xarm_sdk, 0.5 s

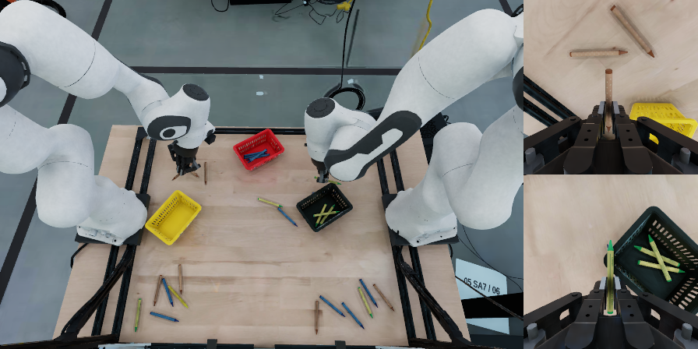R 123 -196 100, -10 -20 -97, -96 27 5, 7. L 149 282 100, -21 31 -93, -65 -76 -11, 8. Camera -312 4 1016, 44 1 -90, 1 -100 -1
right.set_servo_cartesian([122.7, -195.9, 99.7, 177.1, -12.6, -104.8])
right.set_gripper_position(71)
left.set_servo_cartesian([149.1, 281.6, 99.6, -173.5, 21.3, -38.1])
left.set_gripper_position(76)

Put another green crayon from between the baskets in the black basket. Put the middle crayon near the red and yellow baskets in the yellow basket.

right.set_servo_cartesian([34.7, -173.7, 96.1, 177.1, -14.2, -88.2])
right.set_gripper_position(3)
left.set_servo_cartesian([64.1, 294.7, 108.1, -164.2, 23.5, -27.7])
left.set_gripper_position(5)
